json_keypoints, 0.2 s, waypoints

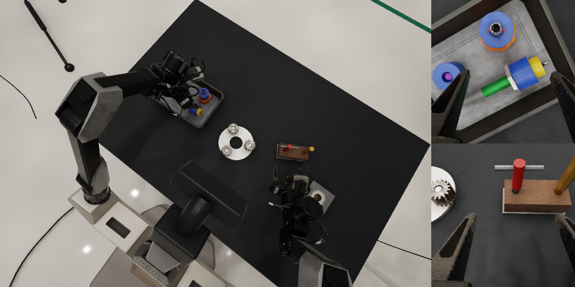R 413 -175 111, 78 43 -45, 49 -87 1, 79. L 439 257 108, 43 -23 -87, -47 -88 0, 79. Camera 208 -21 855, 18 13 -98, 59 -80 0
{"right": {"points": [319.6, -226.7, 165.4, 389.0, -131.5, 110.9, 437.6, -218.0, 111.9]}, "left": {"points": [387.1, 284.2, 212.5, 416.0, 212.8, 108.0, 462.2, 300.3, 107.9]}}

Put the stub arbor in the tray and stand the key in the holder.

{"right": {"points": [318.4, -226.7, 168.0, 388.2, -131.3, 113.9, 436.7, -218.4, 114.7]}, "left": {"points": [387.3, 284.5, 212.9, 415.8, 212.6, 108.4, 462.6, 301.1, 108.2]}}
